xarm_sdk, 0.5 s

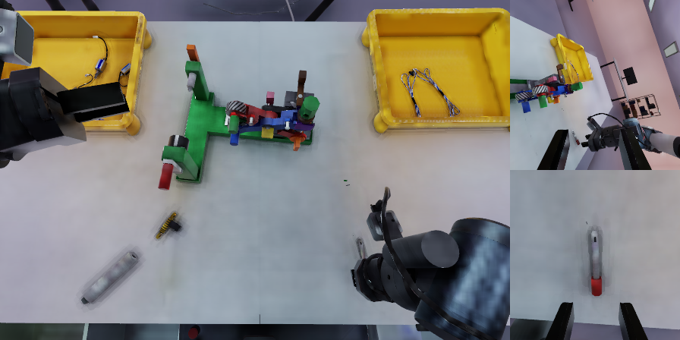R 107 -223 55, -5 -3 -100, 13 -99 2, 41. L 309 158 323, 37 -90 -22, -31 -34 89, 45. Camera 143 3 602, 29 0 -96, 1 -100 0
right.set_servo_cartesian([107.4, -222.5, 54.8, 178.7, 3.0, 7.4])
right.set_gripper_position(760)
left.set_servo_cartesian([309.1, 158.2, 323.1, 103.7, -24.0, 16.7])
left.set_gripper_position(844)

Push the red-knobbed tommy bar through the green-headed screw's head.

right.set_servo_cartesian([105.8, -223.4, 43.9, 179.0, 2.7, 8.8])
right.set_gripper_position(555)
left.set_servo_cartesian([309.1, 158.2, 323.1, 103.8, -24.0, 16.8])
left.set_gripper_position(850)
